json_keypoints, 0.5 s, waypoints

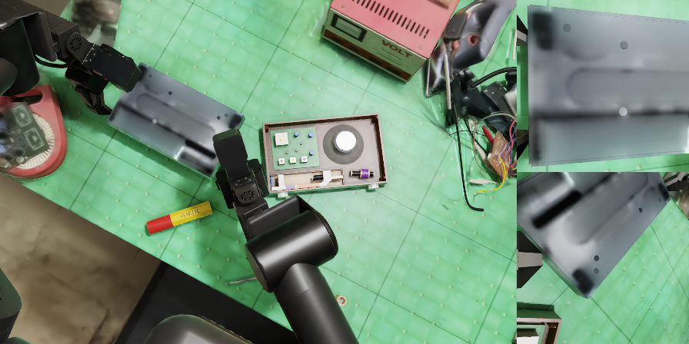R 350 169 56, 45 48 -75, 74 -67 2, 0. L 360 428 37, 0 -32 -95, -100 0 1, 80. Camera 202 35 1059, 14 8 -99, 48 -88 0
{"right": {"points": [295.2, 111.4, 146.5, 342.2, 175.4, 56.0, 357.0, 162.0, 56.5]}, "left": {"points": [360.7, 466.2, 150.5, 310.5, 428.1, 36.9, 410.0, 428.6, 36.4]}}

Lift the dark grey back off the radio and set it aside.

{"right": {"points": [291.1, 118.7, 122.6, 336.2, 185.6, 33.1, 351.2, 172.4, 33.1]}, "left": {"points": [364.5, 455.8, 124.0, 315.0, 415.2, 11.2, 413.5, 414.8, 11.1]}}
